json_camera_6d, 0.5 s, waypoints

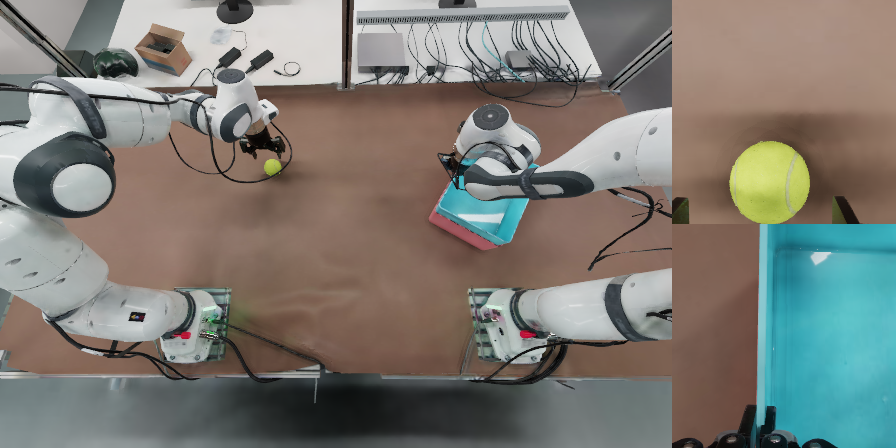R 418 -174 915, 21 18 96, 84 47 -27, 5. L -255 -251 987, 2 33 94, 100 -1 -1, 85. Camera 939, -2 -33 -94
{"right": {"position": [0.418, -0.174, 0.915], "rotation": [0.501, -0.864, 0.049, 0.839, 0.471, -0.272], "gripper": 0.005}, "left": {"position": [-0.255, -0.251, 0.987], "rotation": [-0.007, -0.942, 0.335, 1.000, -0.013, -0.014], "gripper": 0.085}}

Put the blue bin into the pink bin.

{"right": {"position": [0.417, -0.176, 0.920], "rotation": [0.507, -0.860, 0.054, 0.835, 0.474, -0.279], "gripper": 0.045}, "left": {"position": [-0.253, -0.244, 1.004], "rotation": [-0.006, -0.943, 0.334, 1.000, -0.012, -0.014], "gripper": 0.085}}
